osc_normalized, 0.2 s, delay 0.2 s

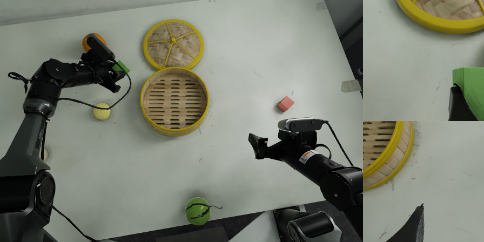R 241 -241 146, 61 21 -77, 0 -96 -27, 88. L 520 141 104, 39 -52 -76, -82 -57 -3, 32. Camera 156 6 748, 26 -5 -96, -16 -99 0

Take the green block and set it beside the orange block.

[0.226, 0.236, 0.045, 0.218, 0.098, 0.103, -0.63, -0.094, -0.117, 0.079, -0.084, -0.086, -0.131, 1.00]
